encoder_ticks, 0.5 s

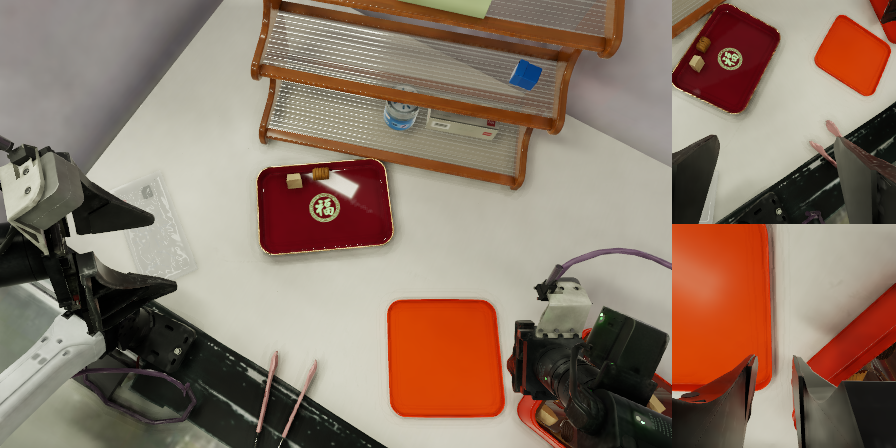R joints 8 81 52 -41 -9 -23, 270 -258 77, 31 20 -93, 51 -86 -1, 25. L joints -2 35 69 -68 35 5, 135 213 319, 71 -56 -44, -50 -83 24, 86. Camera 150 -2 761, 23 14 -96, 51 -86 0
2141,2975,2638,1583,1948,1787,25,2027,2447,2833,1279,2447,2108,86

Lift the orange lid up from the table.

2160,2985,2625,1627,1951,1810,24,2027,2447,2833,1279,2447,2108,86
